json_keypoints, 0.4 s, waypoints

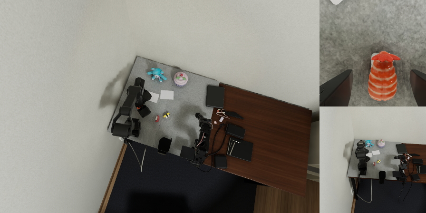R 158 20 23, -2 -1 -100, -64 -77 2, 47. Camera -168 -199 1183, 30 8 -95, 28 -96 1
{"arm": {"points": [159.7, 21.1, 143.0, 179.5, 45.5, 22.4, 136.3, -6.0, 23.6]}}

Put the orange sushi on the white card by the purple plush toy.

{"arm": {"points": [160.2, 21.0, 139.2, 164.0, 27.5, 19.0, 151.2, 12.0, 19.5]}}
